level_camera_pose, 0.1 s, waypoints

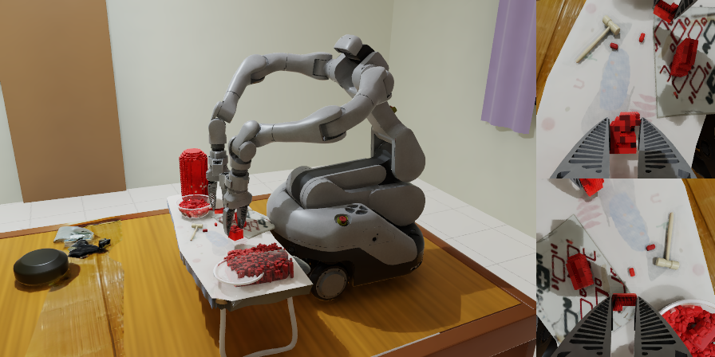R -203 796 1831, 1 99 -17, -100 0 -6, 37. L -128 789 1608, -11 99 13, 78 1 63, 50. Camera 854, 0 34 94, 100 0 0
R449699708501599483400500494037 L468697652489599513578501563050

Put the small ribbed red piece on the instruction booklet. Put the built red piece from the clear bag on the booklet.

R450699709499599483400499498030 L471697657490599513579500562042
